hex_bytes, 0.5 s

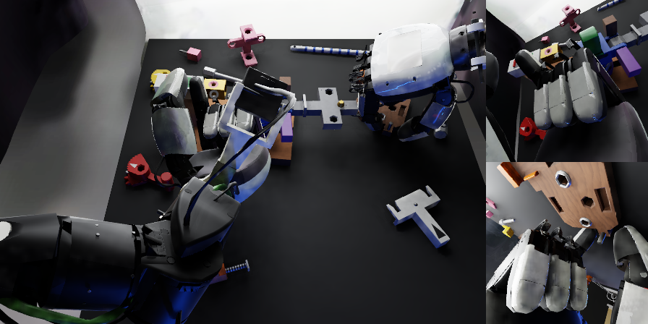R 195 450 360, -21 87 -45, 91 0 -41, 21, tips 40 95 67, 43 49 71, 23 74 4, 38 72 -9, 49 71 -26. L -72 325 332, -64 -15 75, 42 75 51, 18, tips 34 -95 73, 34 -49 74, 17 -76 7, 31 -76 -4, 42 -80 -24. Camera 463, -2 83 56, 100 3 0

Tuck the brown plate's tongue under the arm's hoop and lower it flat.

81080181C7F97FF7EBFFF8017B57EB7FE8357ED800800800800800800800800800800800800800800800BDB800800800800800800800800800800800800800800800
